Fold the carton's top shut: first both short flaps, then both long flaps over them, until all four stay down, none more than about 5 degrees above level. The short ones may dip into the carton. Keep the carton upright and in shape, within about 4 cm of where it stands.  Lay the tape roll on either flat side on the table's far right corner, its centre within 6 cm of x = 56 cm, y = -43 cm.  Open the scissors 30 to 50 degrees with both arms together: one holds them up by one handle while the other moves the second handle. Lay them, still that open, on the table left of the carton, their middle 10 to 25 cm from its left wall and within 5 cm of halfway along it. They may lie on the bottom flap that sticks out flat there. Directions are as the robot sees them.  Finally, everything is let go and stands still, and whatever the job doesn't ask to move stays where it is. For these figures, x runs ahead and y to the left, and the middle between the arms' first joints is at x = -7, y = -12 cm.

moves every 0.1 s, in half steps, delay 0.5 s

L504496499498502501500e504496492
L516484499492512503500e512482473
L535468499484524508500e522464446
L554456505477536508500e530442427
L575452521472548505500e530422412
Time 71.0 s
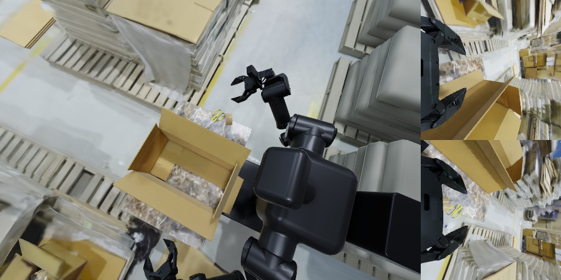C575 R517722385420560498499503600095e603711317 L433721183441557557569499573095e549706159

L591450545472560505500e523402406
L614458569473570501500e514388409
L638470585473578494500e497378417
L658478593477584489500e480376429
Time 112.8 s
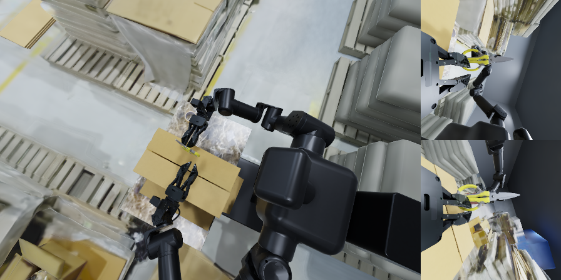C575 R464695292457504410413527542010e574704337 L478688275543501590587472459022e485649149

L522502547
L513500527500500500479
L507498508500500500479
L498500501500500500486
L497500499500500500491
L497500499500500500491
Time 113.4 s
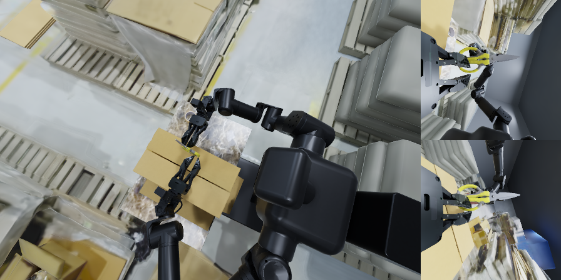C575 R464695292457504410413527542010e574704337 L481690284544504590587475458022e481650154

L498500501500500500491
L505492496494500487491
L512484492487500475491
L518476490486500471491
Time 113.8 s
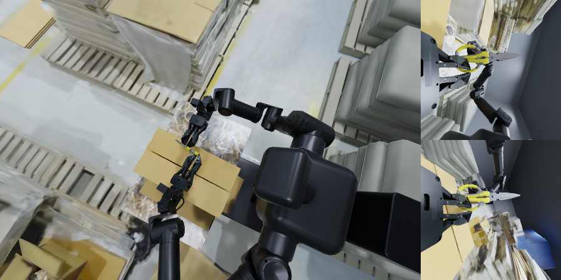C575 R464695292457504410413527542010e574704337 L482690286545504589587475458011e480650155

L516474490486500471491
L514474491486502471491
L513472494486502471491
L511472494486502471491
L509472495486502471491
L507470496486500471491
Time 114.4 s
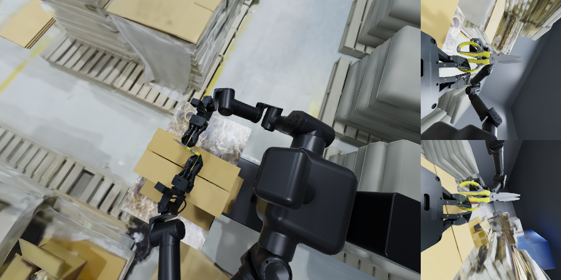C575 R464695292457504410413527542010e574704337 L485687285545503589580455461010e481648153

L505470496485500473491
L503470497487502473491
L503470497486502471491
L500482500492500484491
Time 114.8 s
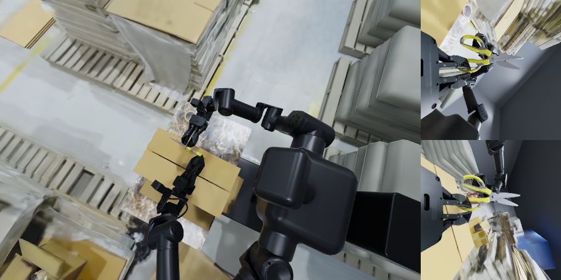C575 R464695292457504410413527542010e574704337 L487682283547502588567434466010e482644152

L498494501
hold
hold
hold
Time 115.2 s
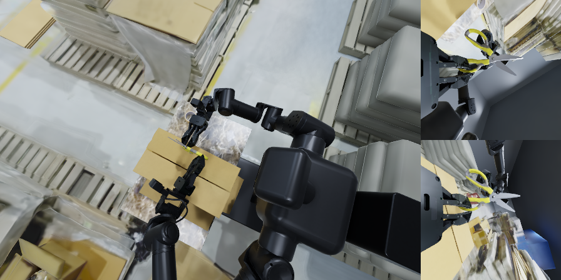C575 R464695292457504410413527542010e574704337 L489676282547501588550417474010e482642151

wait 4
R500500500500500500514
R500500500500500500513
R500500500500500500511
R500500500500500500505
hold
hold
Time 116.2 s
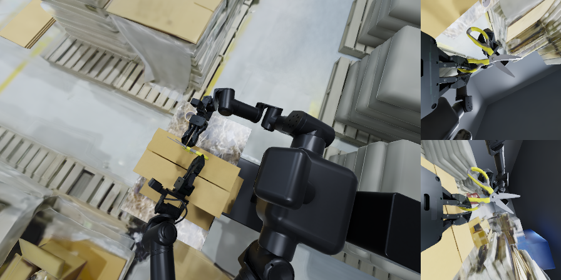C575 R464695292457504410413527542010e574704337 L489675282547501588546414476010e482641152

hold
hold
R506500511
R511500521
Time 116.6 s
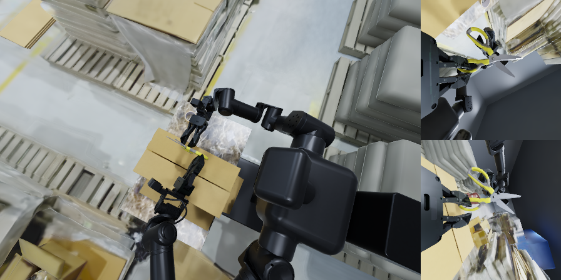C575 R464695292457504410413527542022e574704337 L488675282547501588546415476010e482641152

R514500529
R511502521
R518484536498500501518
R527466554498500501518
R528460564502502499532
R529460560502500499524
R527462556500500500534
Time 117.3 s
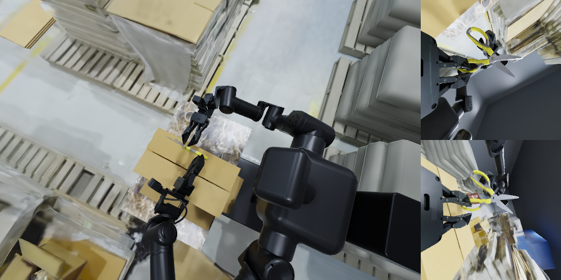C575 R466695296457504410413527542022e575703339 L488675282547501588546415476010e482641152

R525462555500502500524
R523466551502500499533
R523466549503500501524
R512480530501500502516
